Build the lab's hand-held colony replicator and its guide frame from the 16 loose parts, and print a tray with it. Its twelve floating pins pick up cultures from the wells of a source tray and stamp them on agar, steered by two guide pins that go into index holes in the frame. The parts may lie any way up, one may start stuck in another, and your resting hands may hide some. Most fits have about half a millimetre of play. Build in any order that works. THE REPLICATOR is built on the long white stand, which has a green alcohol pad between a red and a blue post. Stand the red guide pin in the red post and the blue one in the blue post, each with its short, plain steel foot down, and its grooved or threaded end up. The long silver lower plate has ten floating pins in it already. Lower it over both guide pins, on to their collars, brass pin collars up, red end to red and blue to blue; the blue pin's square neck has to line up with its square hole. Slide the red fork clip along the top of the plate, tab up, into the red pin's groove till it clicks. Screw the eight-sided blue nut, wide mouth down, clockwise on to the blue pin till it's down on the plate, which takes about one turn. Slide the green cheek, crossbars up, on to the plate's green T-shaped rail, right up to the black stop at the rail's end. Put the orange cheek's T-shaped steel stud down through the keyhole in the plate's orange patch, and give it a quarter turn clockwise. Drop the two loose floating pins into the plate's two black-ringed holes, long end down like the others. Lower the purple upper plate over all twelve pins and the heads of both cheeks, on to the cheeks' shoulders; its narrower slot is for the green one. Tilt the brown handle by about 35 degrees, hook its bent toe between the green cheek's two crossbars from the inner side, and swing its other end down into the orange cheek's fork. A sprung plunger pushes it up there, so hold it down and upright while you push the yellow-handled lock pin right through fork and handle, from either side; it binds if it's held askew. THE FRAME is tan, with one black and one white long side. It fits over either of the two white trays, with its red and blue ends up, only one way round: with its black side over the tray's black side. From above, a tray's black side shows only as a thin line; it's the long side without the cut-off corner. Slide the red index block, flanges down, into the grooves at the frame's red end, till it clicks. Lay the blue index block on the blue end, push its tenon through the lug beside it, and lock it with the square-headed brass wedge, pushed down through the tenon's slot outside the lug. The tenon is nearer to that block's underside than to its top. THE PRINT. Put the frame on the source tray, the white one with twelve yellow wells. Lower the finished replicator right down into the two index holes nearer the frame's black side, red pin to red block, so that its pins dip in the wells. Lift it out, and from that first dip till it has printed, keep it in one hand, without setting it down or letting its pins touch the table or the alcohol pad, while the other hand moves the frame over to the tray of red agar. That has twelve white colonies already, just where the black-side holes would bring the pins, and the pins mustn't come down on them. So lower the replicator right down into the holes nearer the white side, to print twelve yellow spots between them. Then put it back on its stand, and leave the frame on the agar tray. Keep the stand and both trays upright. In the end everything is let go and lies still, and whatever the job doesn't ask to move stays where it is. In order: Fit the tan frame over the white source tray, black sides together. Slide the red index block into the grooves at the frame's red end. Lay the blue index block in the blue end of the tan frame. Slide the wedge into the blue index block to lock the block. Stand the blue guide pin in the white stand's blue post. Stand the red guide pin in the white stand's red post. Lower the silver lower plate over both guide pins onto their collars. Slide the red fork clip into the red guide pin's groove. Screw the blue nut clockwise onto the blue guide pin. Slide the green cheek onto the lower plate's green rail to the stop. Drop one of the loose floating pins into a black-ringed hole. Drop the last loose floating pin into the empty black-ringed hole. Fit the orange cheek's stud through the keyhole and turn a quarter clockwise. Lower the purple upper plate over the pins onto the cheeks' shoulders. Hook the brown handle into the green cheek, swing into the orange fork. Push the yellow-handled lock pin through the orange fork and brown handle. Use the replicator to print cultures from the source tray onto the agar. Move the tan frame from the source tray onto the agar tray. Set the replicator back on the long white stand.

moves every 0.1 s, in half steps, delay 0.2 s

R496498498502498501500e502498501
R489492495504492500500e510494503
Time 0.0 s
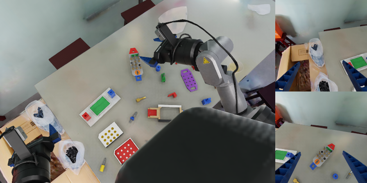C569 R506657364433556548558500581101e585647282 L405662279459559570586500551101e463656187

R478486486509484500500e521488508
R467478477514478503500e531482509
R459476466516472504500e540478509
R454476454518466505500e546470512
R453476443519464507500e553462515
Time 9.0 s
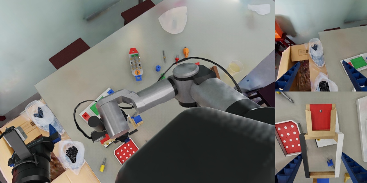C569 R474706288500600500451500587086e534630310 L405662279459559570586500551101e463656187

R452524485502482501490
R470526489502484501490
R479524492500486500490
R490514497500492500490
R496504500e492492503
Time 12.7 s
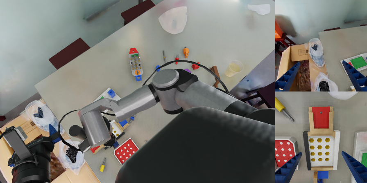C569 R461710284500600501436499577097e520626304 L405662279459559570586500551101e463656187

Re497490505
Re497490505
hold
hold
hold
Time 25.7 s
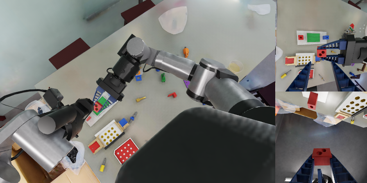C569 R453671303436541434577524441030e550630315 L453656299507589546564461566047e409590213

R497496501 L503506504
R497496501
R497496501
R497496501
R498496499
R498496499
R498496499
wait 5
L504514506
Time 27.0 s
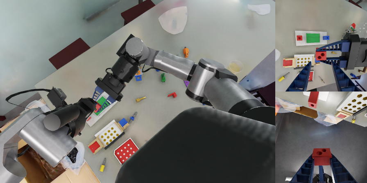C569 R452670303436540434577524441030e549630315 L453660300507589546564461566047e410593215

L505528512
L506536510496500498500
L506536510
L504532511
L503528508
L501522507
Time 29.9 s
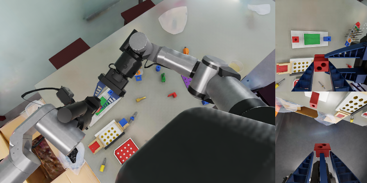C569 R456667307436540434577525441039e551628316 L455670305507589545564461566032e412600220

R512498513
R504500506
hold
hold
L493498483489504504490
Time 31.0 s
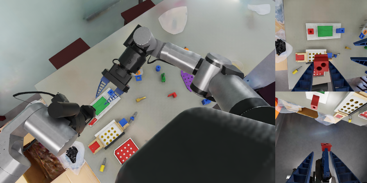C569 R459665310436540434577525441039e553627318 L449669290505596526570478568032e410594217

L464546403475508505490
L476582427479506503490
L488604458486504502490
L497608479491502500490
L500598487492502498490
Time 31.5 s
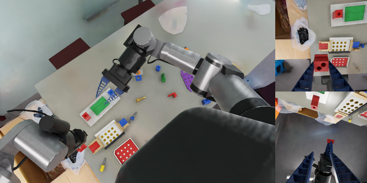C569 R459665310436540434577525441039e553627318 L440680268501600506576495565032e408595209

L499584493494502499490
L501576494
L503564495496500500490
L501554494
L500542500
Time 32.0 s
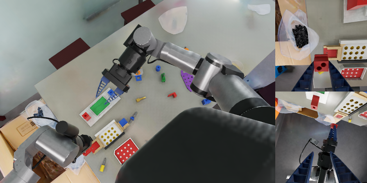C569 R459665310436540434577525441039e553627318 L440702265501600501577499564032e411607212

L499536497498502499490
L501520498
L500508500
hold
hold
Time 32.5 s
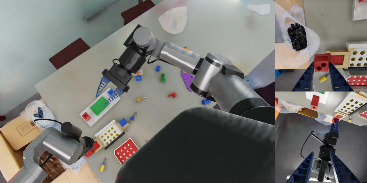C569 R459665310436540434577525441039e554627318 L440710265501600499577500563032e413612213

R503518490502502492500
R504538479505506485500
R508564462511508474500
R513578453514510469500
R515586443514510467540
R516592438516512463540
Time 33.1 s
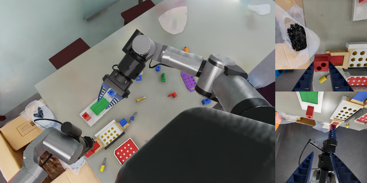C569 R459674306439553441576517437039e557628317 L440711265501600499577500563032e413612213

R515586440517512466540
R513578444514512471529
R511568452513512475517
R508560453511510479506
R503546459510506485500e484522483
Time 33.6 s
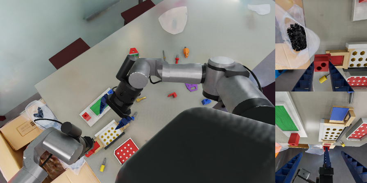C569 R463696295452577458569503428097e560630316 L440711265501600499577500563032e413612213

R502538465509506487500e483522480
R502530470505506489500
R503524472504502493500
R502514483
R502504487
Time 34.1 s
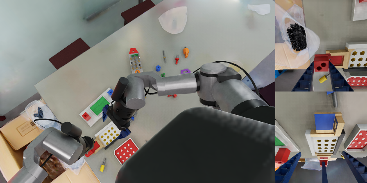C569 R464707288460586468564501423100e557633312 L440711265501600499577500563032e413612213

R501500494
R501500494
R501500494
R501500494
R501500494
R500502496
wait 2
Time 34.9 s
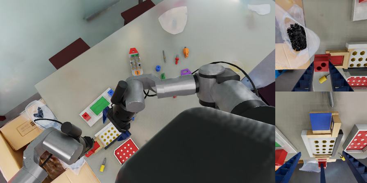C569 R464708286461586468564500423100e556635311 L440711265501600499577500563032e413612213

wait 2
R494516495
R488532487
R488532485
R490526488
R490520493
R492518494
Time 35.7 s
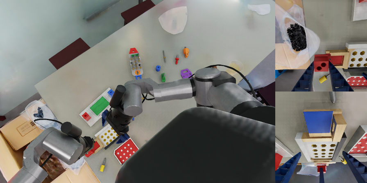C569 R462713284461586468564500423100e554636309 L440711265501600499577500563032e413612213

R495510497500500500473
R498504499500502500473
R497500501500502500484
R500500500500500500488
R500500500500500500488
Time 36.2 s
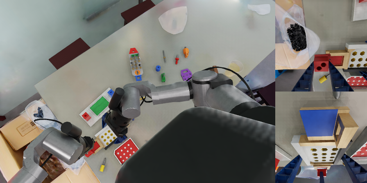C569 R461716283461586468563500423086e552638308 L440711265501600499577500563032e413612213

R500500500500500500488
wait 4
L502502501
L504504502
L504504500
L504506500
L503504499
hold
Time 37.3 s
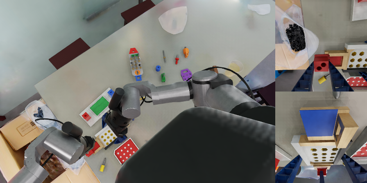C569 R461716283461586468563500423086e552638308 L440711265501600499577500563032e414612213

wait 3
L501502498
L503502499
L504500502
L505500503
L507502504
L507502504
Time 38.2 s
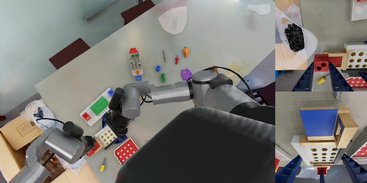C569 R461716283461586468563500423086e552638308 L441711266501600499577500563032e414613214

L512500508
L517500511
L519502512
L518502514
L518500514
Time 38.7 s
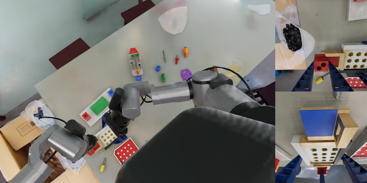C569 R461716283461586468563500423086e552638308 L442711267501600499577500564032e415613216

L517500511
L517500511
L517500511
L515500510
L513500509
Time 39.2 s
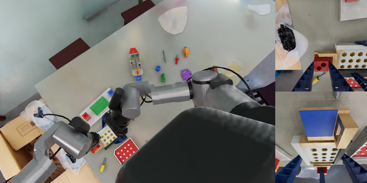C569 R461716283461586468563500423086e552638308 L446711269501600499577500564032e416614218

L512500508
L513500509
L512500508
L515500510
L500500500500500500490
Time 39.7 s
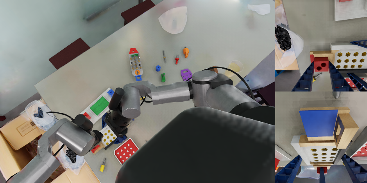C569 R461716283461586468563500423086e552638308 L447711271500600498577501563032e417615220

hold
hold
hold
hold
R500500500500500500514 L497500496500500500514
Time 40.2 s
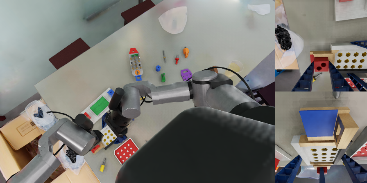C569 R461716283461586468563500423086e552638308 L447711271500600498577501564032e418615221

R500500500500500500512 L490500493500500500512
R501496503500500500509 L490494493499500502509
R503490504 L496490496
R509476509 L500476500
R513462513 L497464501
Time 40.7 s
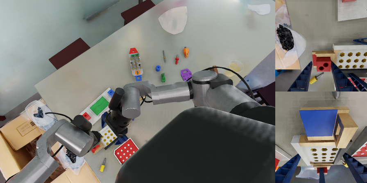C569 R461716283461587468563500423097e552637308 L446711270500600498577501563043e417614220

R512464515 L498462504
R509468513 L498466504
R504480509 L499480502
R500490504 L499492502
R499496502
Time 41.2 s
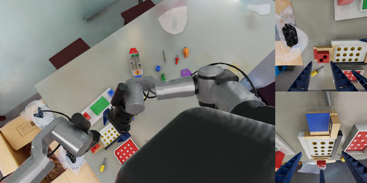C569 R464709285461587468563500423097e556635311 L446704270500600498577502563043e415611219

hold
hold
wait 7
R516486504519492503500
R531474509535486506500
R566470511546478507500
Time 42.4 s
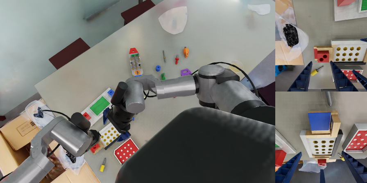C569 R464708286461587470564502423097e558634312 L446704270499600498577502564043e415611219

R597474517551476506500
R622482519548476502488
R635490521545478500488
R642498525542482497460
R644500521539482493464
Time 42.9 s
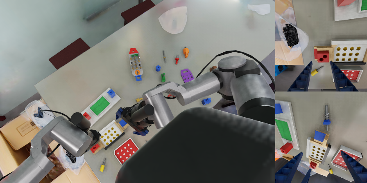C569 R484701293458591502575536445089e575627315 L446704270499600498577502564043e415611219

R644500521539482490478
R646502522539482489495e603446460
R647504520539484486500e595444454
R648508517538486483500
R647512516539486481500
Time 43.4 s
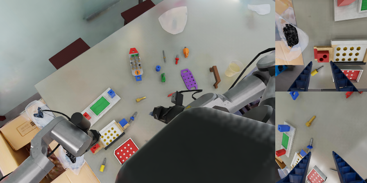C569 R521698303460585534585549479051e602613309 L446704270499600498577502564043e415611219

R648516517537486481500
R651518520536486478500
R648518521537486476500
R636518519535490475500
R626518517533490474500
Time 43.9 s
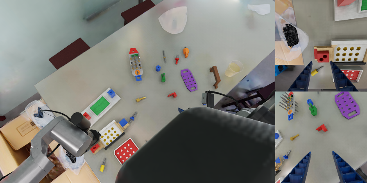C569 R555700311465573559592539507051e615603300 L446704270499600498577502564043e415611219

R605520513532490476500
R594526509532492476500
R569532506531494478500e511552447
R552538504530494477500e504562444
R537532503523496480500
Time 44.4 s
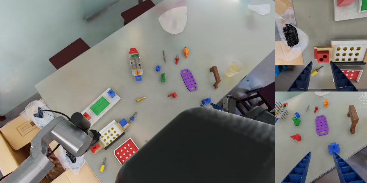C569 R578703316473560576596516522051e618606293 L446704270499600498577502564043e415611219

R525526499519498485500
R512514499511498492500
R504508497
hold
hold
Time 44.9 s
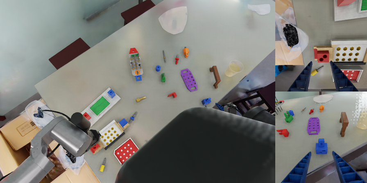C569 R585709317478550584597500525051e617616284 L446704270499600498577502564043e415611219

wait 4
R495512509
R494524521
R491528531499502502500
R491526531
R491518527
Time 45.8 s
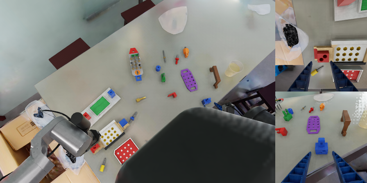C569 R584713319478550584597500526051e616618284 L446704270499600498577502564043e415611219

R493512523
R497506514502502501471
R499502506502502501471
R501500503500500500483
R501498503500500500488
